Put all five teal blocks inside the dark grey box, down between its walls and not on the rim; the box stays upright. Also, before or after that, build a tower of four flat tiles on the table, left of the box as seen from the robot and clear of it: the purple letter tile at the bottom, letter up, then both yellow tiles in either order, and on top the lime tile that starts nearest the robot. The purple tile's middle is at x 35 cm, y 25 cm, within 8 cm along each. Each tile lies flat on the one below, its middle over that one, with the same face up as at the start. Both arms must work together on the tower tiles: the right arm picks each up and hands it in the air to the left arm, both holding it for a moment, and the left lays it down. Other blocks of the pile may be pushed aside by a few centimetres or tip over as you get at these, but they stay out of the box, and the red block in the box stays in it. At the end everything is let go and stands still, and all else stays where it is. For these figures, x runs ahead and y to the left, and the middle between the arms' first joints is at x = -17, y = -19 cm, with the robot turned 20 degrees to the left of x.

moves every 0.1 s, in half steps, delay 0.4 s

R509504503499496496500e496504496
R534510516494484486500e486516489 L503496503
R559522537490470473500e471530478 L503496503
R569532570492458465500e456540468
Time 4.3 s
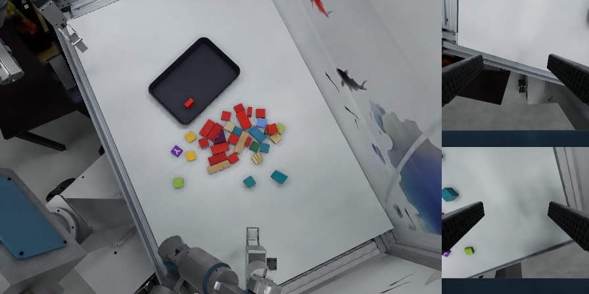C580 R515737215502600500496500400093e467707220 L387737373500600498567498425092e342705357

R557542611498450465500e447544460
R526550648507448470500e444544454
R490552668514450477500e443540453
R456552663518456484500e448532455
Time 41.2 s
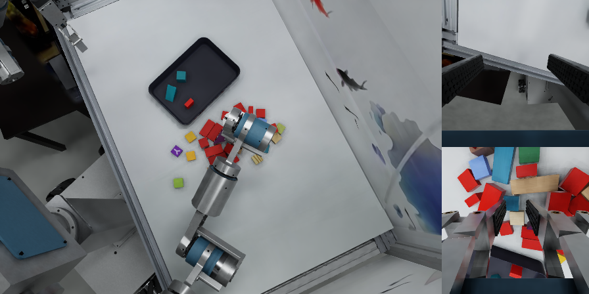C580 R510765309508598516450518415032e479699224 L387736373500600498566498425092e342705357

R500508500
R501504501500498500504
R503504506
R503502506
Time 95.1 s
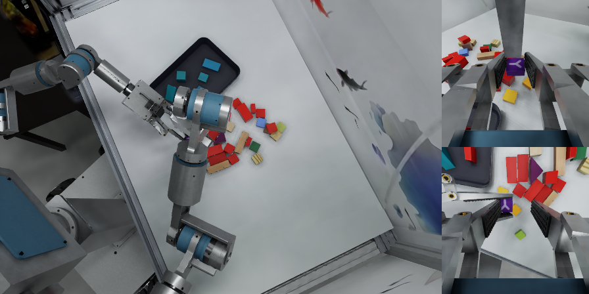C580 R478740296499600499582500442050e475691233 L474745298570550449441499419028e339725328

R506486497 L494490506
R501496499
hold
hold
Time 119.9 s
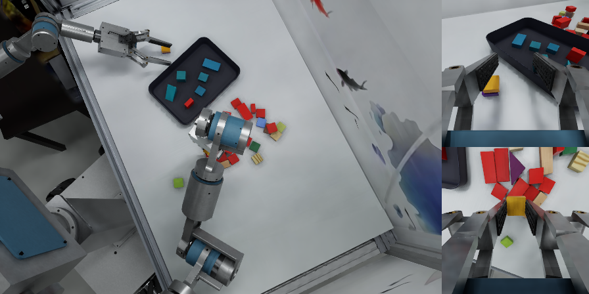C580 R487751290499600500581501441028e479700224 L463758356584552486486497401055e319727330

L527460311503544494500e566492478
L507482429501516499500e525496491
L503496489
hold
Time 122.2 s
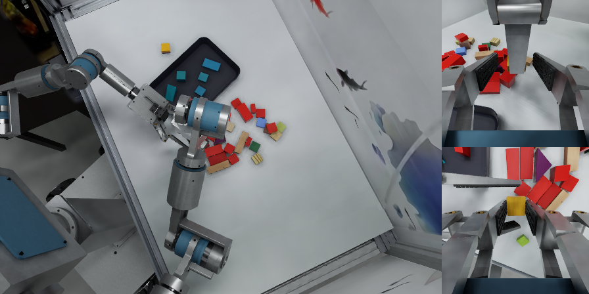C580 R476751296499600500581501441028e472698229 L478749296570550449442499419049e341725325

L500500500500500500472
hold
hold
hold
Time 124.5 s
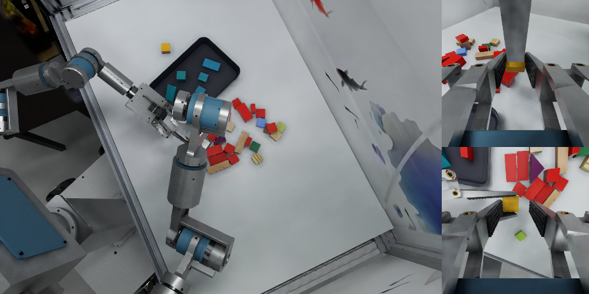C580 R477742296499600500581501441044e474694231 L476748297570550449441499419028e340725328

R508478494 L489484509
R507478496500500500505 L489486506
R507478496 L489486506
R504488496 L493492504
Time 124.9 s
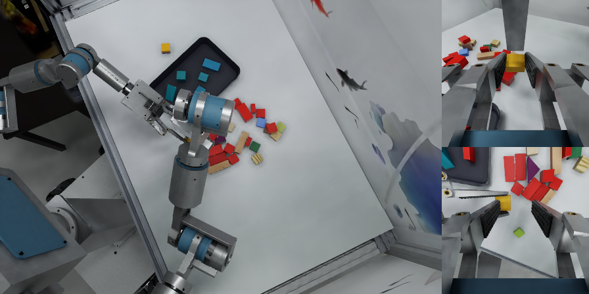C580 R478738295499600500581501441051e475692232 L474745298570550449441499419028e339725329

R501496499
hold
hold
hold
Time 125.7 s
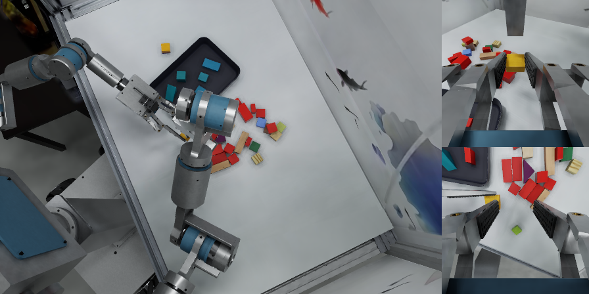C580 R480734294499600500581501441055e477690233 L472742300570550449442499419028e335725331

L408562818504426501490e401504501
L394544773507436501490e417500500
L418524674506460500490e445498499
L463508567503486500490e477498500
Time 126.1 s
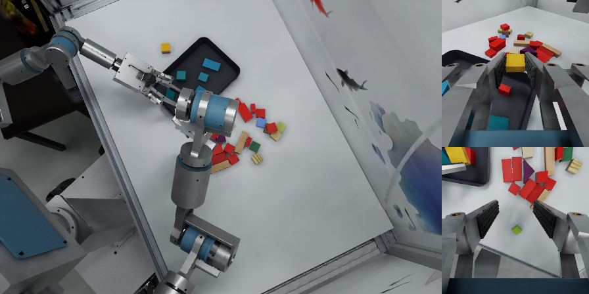C580 R480734294499600500581501441055e477690233 L470748334582549471469496405028e328726332

L493502513
hold
hold
hold
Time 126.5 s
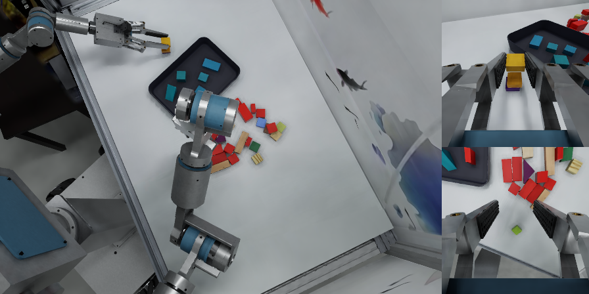C580 R480734294499600500581501441055e477690233 L452756383586550506507499400028e313726332

hold
R499510496500496500500e500508494
R493534482501484499500e501532479
R482564463501470499500e499562458
R471588444500458497500e495580439
R454598427499450499500e490590424
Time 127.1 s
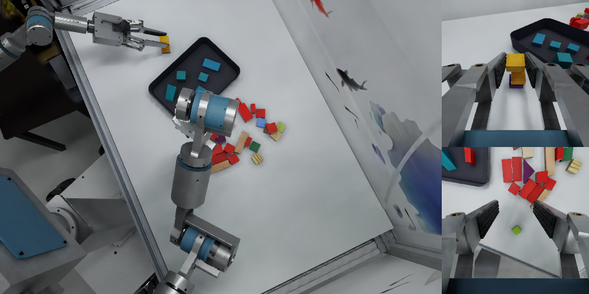C580 R480734294499600501582501442055e477692231 L452757384586551506508499400028e312726332

R438598415497448500500e485588415
R432588415497450500500e482576415
R437570425497458503500e482558430
R457542450497474503500e487536454
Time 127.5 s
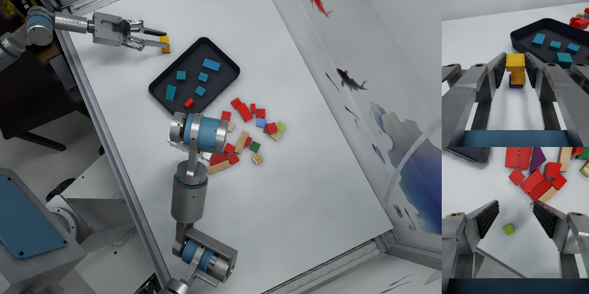C580 R474750283501600502595500469055e476705221 L452757384586551506508499400028e312726332

R484518479499490501500e495514482
R499504496
hold
hold
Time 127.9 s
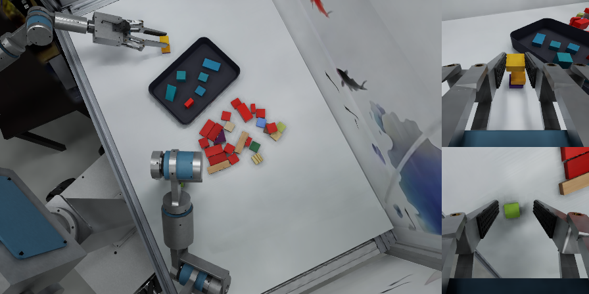C580 R462763269500600500600500498055e473717208 L452757384586551506508499400028e312726332

hold
R500506497500496500500 L497506497
R501514493500490500500 L494514494
R501518490500488500500 L494518494
R501518490500490500500 L497520497
R501518496 L499516499
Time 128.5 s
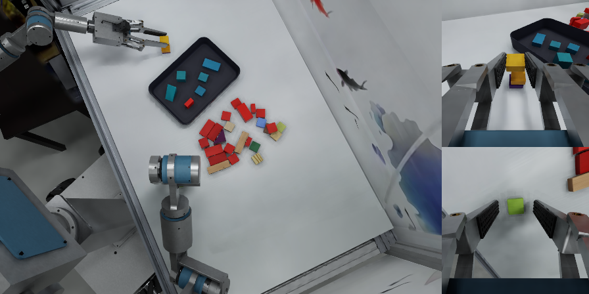C580 R461765268499600500600501501055e473718206 L452757384586551506508499400028e312726332

R500518497 L499512499
R499514499 L500510500
R500512500 L500508500
R500506500500500500460 L500504500500500500529
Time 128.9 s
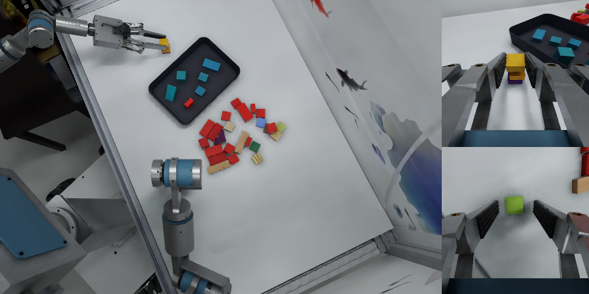C580 R462768266499600501600501508055e474720203 L451761383586551506507500400028e311726331

R501502499500500500460 L500502500500500500529
R500500500500500500460 L500500500500500500525
R500500500500500500472 L500500500500500500507
R500500500500500500472
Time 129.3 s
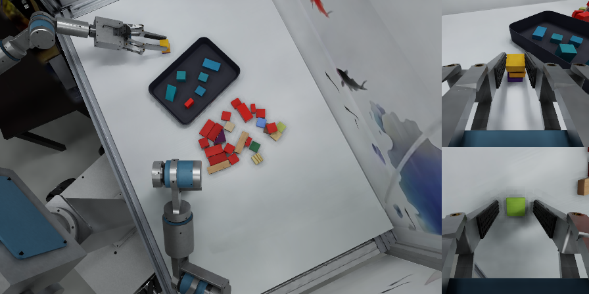C580 R461770266499600501600501508049e473720202 L451762383586551506508500400029e311726331

R500500500500500500472
hold
R500490500 L500490500
R501480499 L500480500
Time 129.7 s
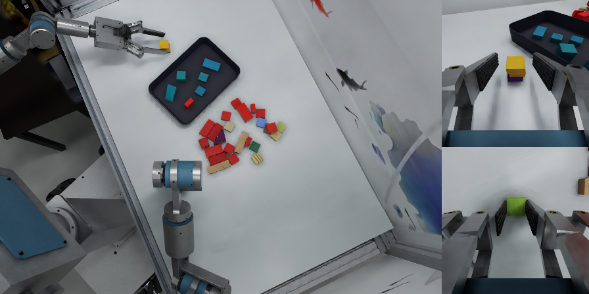C580 R461771266499600501600501508029e474720202 L451762383586551506508500400055e311726331

R500476500 L500476500
R500474500 L500476500
R500476500 L500474500
R499476501 L500474500
R499486501 L500486500
R500494500
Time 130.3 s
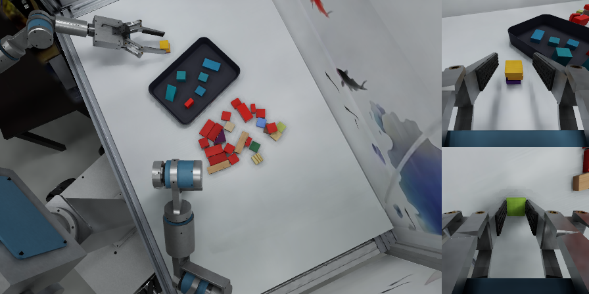C580 R462768265500600499600501508029e474719203 L451759382586551506507499400055e311726331

R500498500
hold
hold
R514496514500510500490e504492510
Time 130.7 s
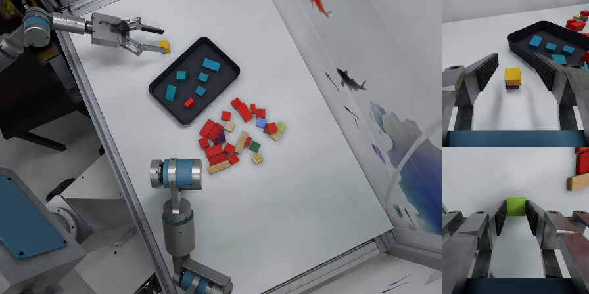C580 R462764265500600500600501509029e475718205 L451755382586550506507499400055e311726331

R549482547501534499490e512474534
R586464581501560499490e518452559
R602450596501574499490e521434573
R595446589500574500490e519426572
R573454568500562500490e515434559
R543468542500538500490e508458535
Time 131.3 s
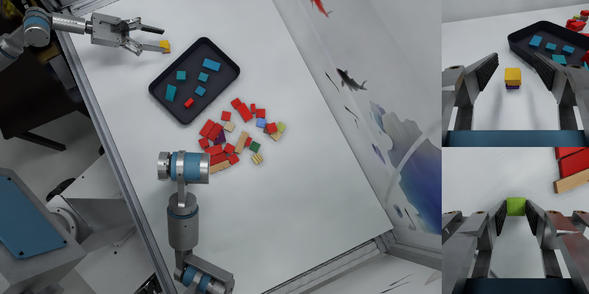C580 R472760274500600500599500484029e477712211 L451755382586550506507499400055e311726331

R516486515500512500490e503482514
R503496503
hold
hold
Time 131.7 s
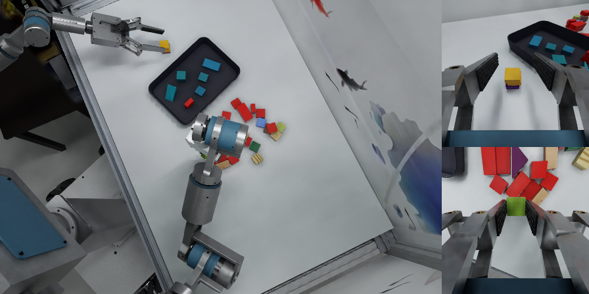C580 R486752288500600500583500445029e480702222 L451755382586550506507499400055e311726331

hold
L518506464497508500500e513502496
L566514369494528503500e548508488
L610512258494554503500e587510479
L620490184496572499500e611504472
L566484305496544499500e569500483
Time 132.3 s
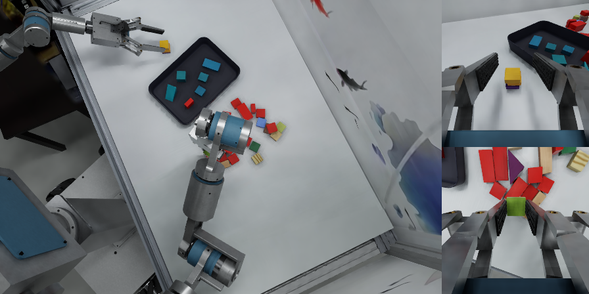C580 R488751289500600500581500442029e480700224 L452755380586551504505499400055e315726330

L547472314500544497500e568494482
L541464272507556496500e583490478
L527462314504544496500e565490479
L510482432501516499500e527496493
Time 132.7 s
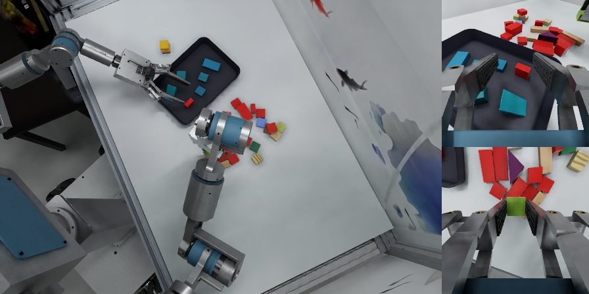C580 R488751289500600500581500442029e480700224 L471756333581551471469496405055e329727327

L501496487
hold
hold
hold
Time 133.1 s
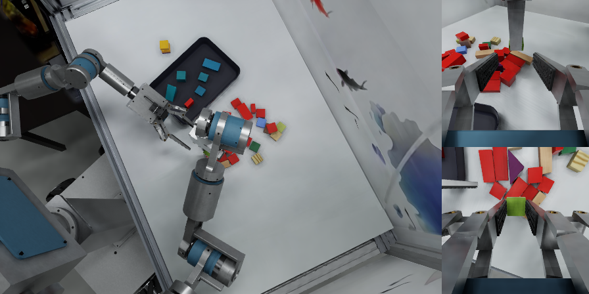C580 R488751289500600500581500442029e480700224 L477750296570550449441499419055e341726323

R492502506
R482502510
R476500513
R479500513
R480500514 Le493496516
R480500514 Le493496518
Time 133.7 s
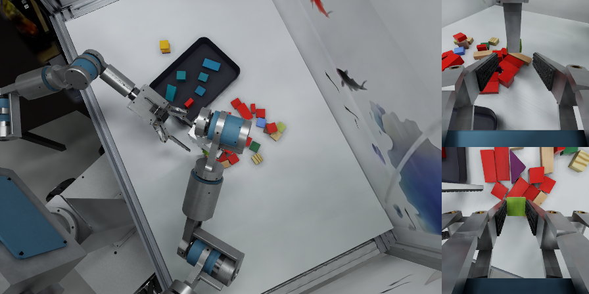C580 R486751290499600500581501442029e479700224 L477750296570550449441499419055e342726324

R480500514
R480500514
R480498514
R480498514
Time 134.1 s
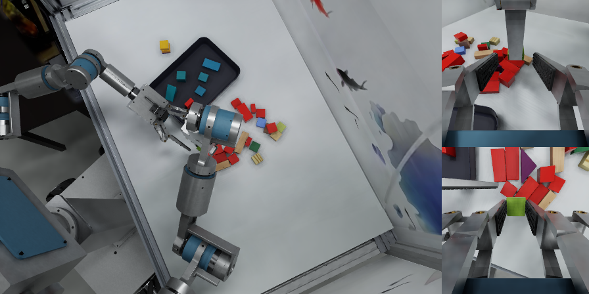C580 R481751293499600500581501442029e476699227 L477750296570551449442499419055e341726324

R483500512
R486500509
R492500506 L501500501500500500460
L500500500500500500460e496498510
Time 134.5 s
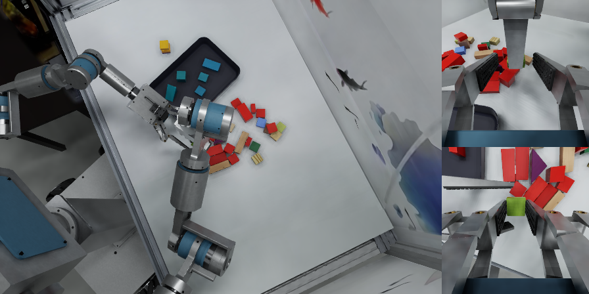C580 R478751296499600500581501442029e474698228 L477750296570550449442499419055e341725325

L500500500500500500460
L500502500500500500472
L500500500500500500472
L500500500500500500472
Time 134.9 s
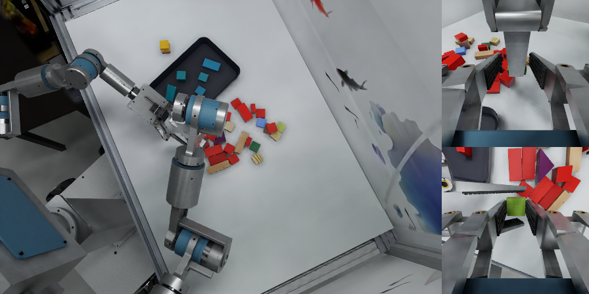C580 R476751297499600500581501442029e473697230 L478749296570550449442499419028e341725326

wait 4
R500500500500500500516
R500500500500500500516
R500500500500500500514
hold
hold
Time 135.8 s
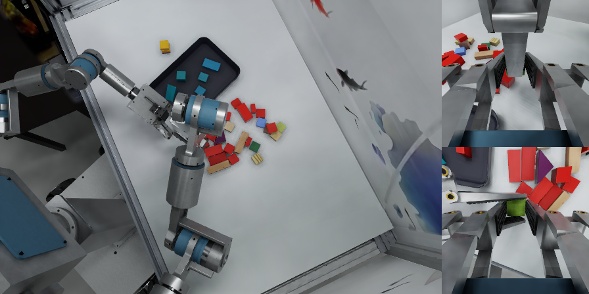C580 R476751297499600500581501442030e473697230 L478749296570550449442499419028e341725326

hold
hold
R503490500
R504478499
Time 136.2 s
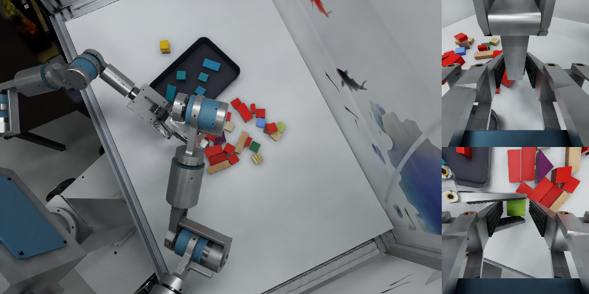C580 R476751297499600500581501442042e473697230 L478749296570550449442499419028e341725327

R504474499
R503474497
R504476496 L496494504
R507478496 L490488507
R507478496500500500507 L489484509
R507478496500500500507 L490484507
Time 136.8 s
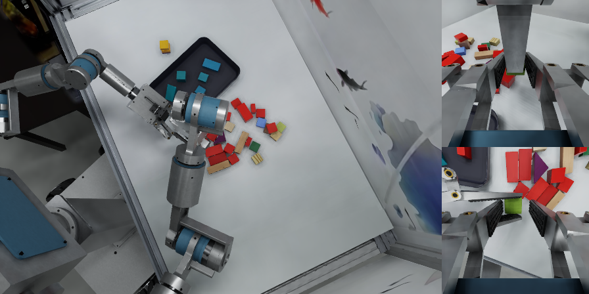C580 R477747296500600499581500442042e474695231 L478749296570550449442499419028e341725327

R507478496500500500507 L490486507
R507476496 L489486509
R508476494500500500505 L489484509
R508478494 L489484506
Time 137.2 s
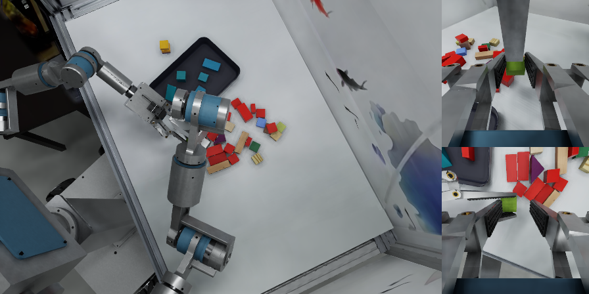C580 R477742296500600500581500442046e475693232 L476747297570550449441499419028e340725328

R507478496501500501506 L490484507
R507478496 L489486509
R506488497 L493492504
hold
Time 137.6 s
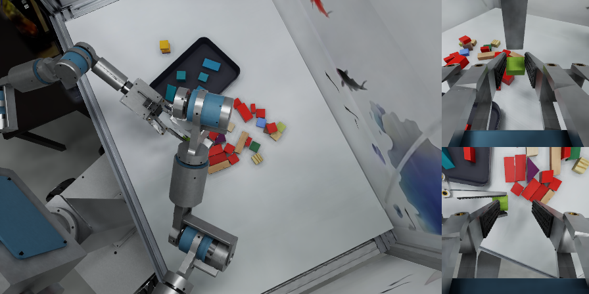C580 R479737295500600500581500442052e476691232 L473744299570550449441499419028e339725329

hold
hold
L502506535499492499490e487502502
L499524624496468501490e460508503
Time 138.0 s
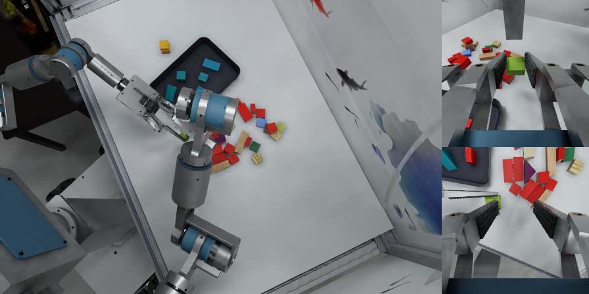C580 R480734294499600500581501442056e477690233 L472742300570550449441499419028e337725330

L482544731494440503490e428510505
L446554802499426501490e407510504
L411546815504424501490e405504503
L396528770506436500490e419500503
L420512671506462500490e448498502
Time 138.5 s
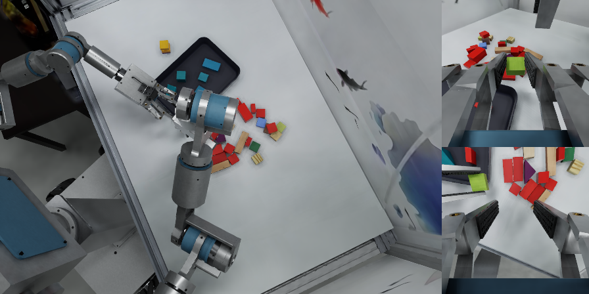C580 R480734294499600500581501442056e477690233 L471746326579550465462496408028e330725331

L466504567503486500490e482498502
L495502511
hold
hold
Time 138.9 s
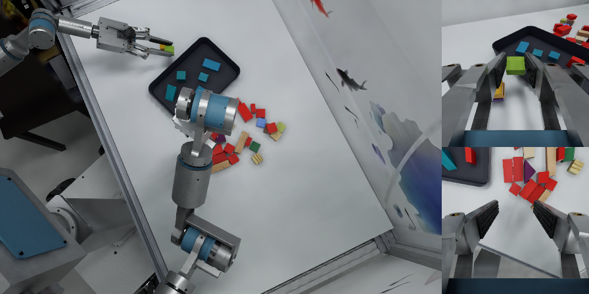C580 R480734294499600500581501442056e477690233 L455753377586550502503499400028e315726332

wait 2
L497510500
L497520500
L499522499
L500518500
L500512500
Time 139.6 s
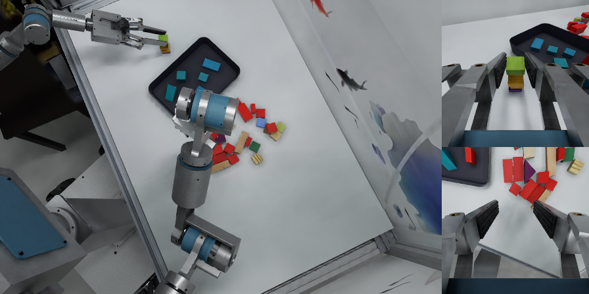C580 R480734294499600500581501442056e477690233 L452753383586550506507500400028e313726332

L500510500
L500504500500500500529
L500502500499500501529
L500500500500500500525
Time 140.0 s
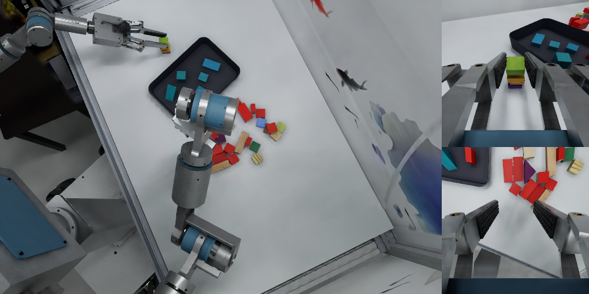C580 R480734294499600500581501442056e477690233 L452757383586550506507500400028e312726331

L500500500500500500508
hold
hold
hold
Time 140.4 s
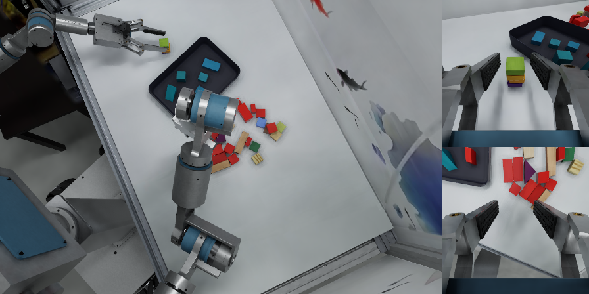C580 R480734294499600500581501442056e477690233 L452758383586551506507500400054e312726331

L496490499
L490480499
L490476499
L490478499
L492476500
L492476500
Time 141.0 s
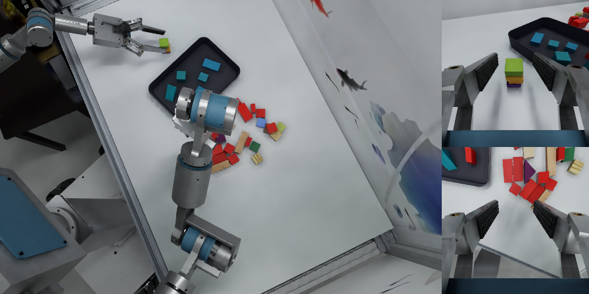C580 R480734294499600500581501442056e477690233 L452756382586550505507499400055e312726331

L489476500
L489476500
L492476500
L492478500
